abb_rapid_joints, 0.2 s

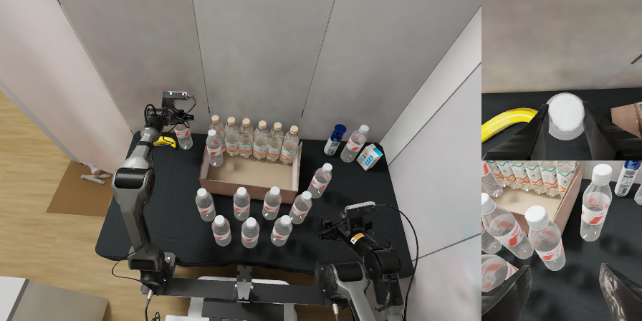R joints 8 20 -31 9 56 -9, 148 -262 243, 71 26 -65, 29 -96 -6, 63. L joints -1 114 -98 -1 36 1, 555 308 214, 66 -1 -75, -1 -100 0, 32. Camera -163 2 1057, 53 4 -85, 6 -100 0
T_ROB_R: MoveAbsJ [8.0,19.6,-31.1,8.8,56.3,-8.8], vmax, fine, tool0;
T_ROB_R: g_MoveTo 63.1;
T_ROB_L: MoveAbsJ [-0.7,114.4,-98.4,-0.6,36.1,1.1], vmax, fine, tool0;
T_ROB_L: g_MoveTo 32.2;

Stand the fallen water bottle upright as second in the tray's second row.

T_ROB_R: MoveAbsJ [24.7,32.3,-35.8,3.7,50.5,-3.7], vmax, fine, tool0;
T_ROB_R: g_MoveTo 62.5;
T_ROB_L: MoveAbsJ [-0.6,114.3,-98.4,-0.5,35.2,1.2], vmax, fine, tool0;
T_ROB_L: g_MoveTo 0.0;
